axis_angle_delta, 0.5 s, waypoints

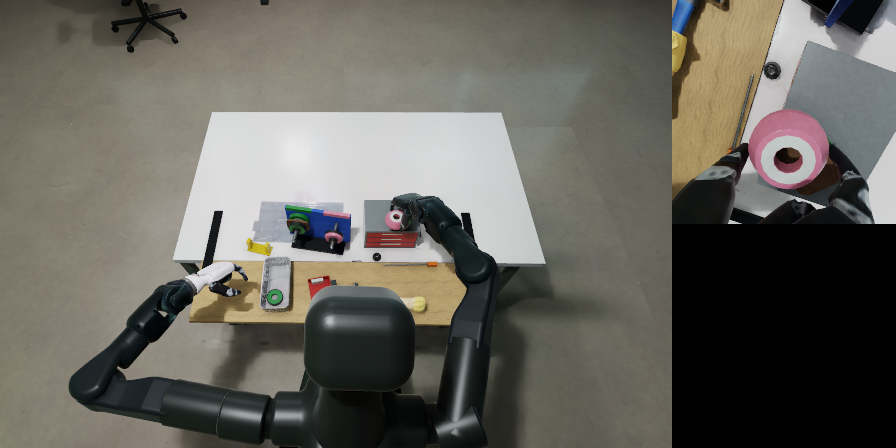R 620 -140 167, -8 6 -99, 93 36 -6, 68, tips 8 78 177, 8 163 188, -5 90 119, -23 94 124, -42 95 121. L 368 327 174, -15 -48 -87, 97 -24 -4, 37, tips -14 107 165, -14 168 173, 1 110 113, 22 112 112, 38 116 113. Camera -89 12 1257, 53 4 -85, 4 -100 -1

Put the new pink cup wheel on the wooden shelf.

right position: -10.4 5.8 -3.0; rotation: 0.04 -0.04 1.00 14.7; gripper: 2.3; thumb: 0.0 0.0 0.0; little: 0.0 0.0 0.0
left gripper: 4.2; thumb: 0.0 0.1 0.0; index: 0.0 0.0 0.0; little: 0.0 0.0 0.0
